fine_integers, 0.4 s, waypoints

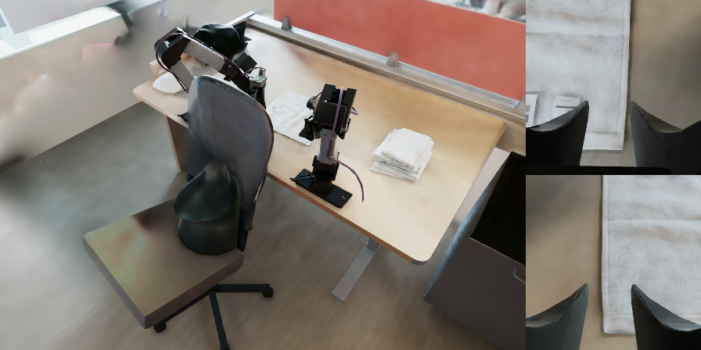R 176 -105 62, -1 93 -36, 100 1 1, 40. L 176 117 70, 8 -85 -52, -100 -8 -2, 40. Camera -783 -674 965, 53 44 -73, 63 -78 -1
17643,-10488,6250,-14652,-14915,-10111,4027,17637,11675,7039,16735,-15640,9580,3992

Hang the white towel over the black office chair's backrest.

17193,-10314,6339,-14509,-14763,-9835,4028,15951,11476,6103,16382,-15543,8955,4034
